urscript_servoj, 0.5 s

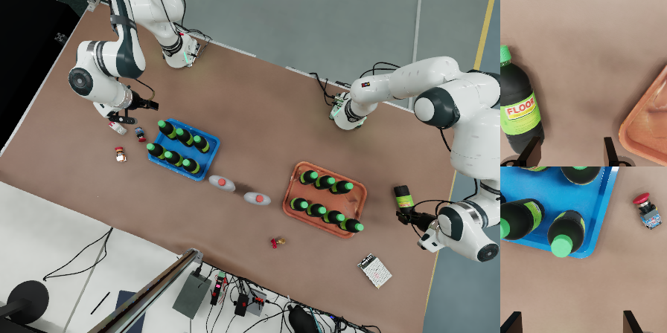R joints 25 -8 -7 -121 1 100 4, 422 -381 304, -23 -5 -97, 24 -97 -1, 90. L joints 28 20 10 -107 0 110 11, 423 871 168, -27 -13 -95, 44 -90 0, 60. Camera 647 178 1193, -16 -5 -99, -36 93 1
servoj([0.4306, -0.1364, -0.1261, -2.1102, 0.0186, 1.7406, 0.0771]) # right
rq_move(0) # right
servoj([0.4864, 0.3410, 0.1667, -1.8650, 0.0085, 1.9211, 0.1980]) # left
rq_move(85) # left

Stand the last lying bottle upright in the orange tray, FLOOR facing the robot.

servoj([0.5714, 0.4473, 0.2035, -1.7854, -0.0357, 2.0046, 0.2571]) # left
rq_move(84) # left
